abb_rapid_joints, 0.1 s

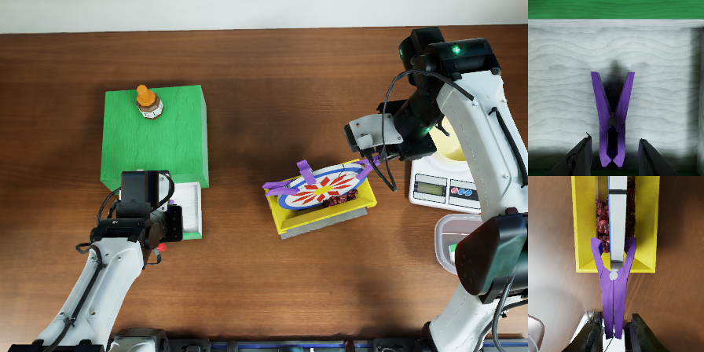R joints 7 110 106 -90 -13 -98, 339 -166 187, -9 22 -97, 96 26 -3, 12. L joints -1 73 33 -28 -2 -2, 260 250 53, 36 2 -93, 6 -100 0, 31. Camera 28 40 906, 35 1 -94, -1 -100 -1
T_ROB_R: MoveAbsJ [7.4,110.3,105.9,-89.6,-13.3,-97.9], vmax, fine, tool0;
T_ROB_R: g_MoveTo 11.5;
T_ROB_L: MoveAbsJ [-1.2,72.9,33.2,-28.3,-2.1,-2.4], vmax, fine, tool0;
T_ROB_L: g_MoveTo 31.0;

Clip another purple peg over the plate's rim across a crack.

T_ROB_R: g_MoveTo 9.7;
